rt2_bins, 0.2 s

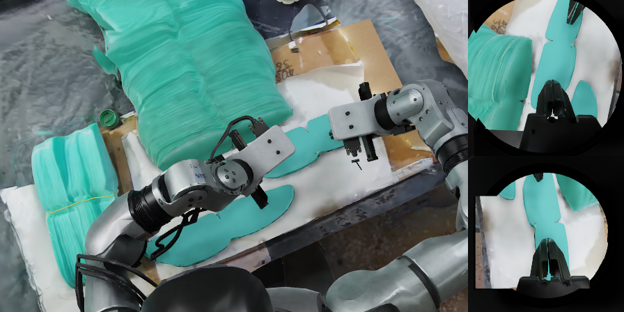R 237 -225 23, 3 58 -82, 100 -7 -2, 0. L 228 -104 25, 18 -52 -83, -94 -34 1, 0. Camera 147 -45 854, 12 -1 -99, -28 -96 -3

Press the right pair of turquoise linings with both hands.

0 129 127 125 126 126 129 255 129 128 125 128 127 129 255
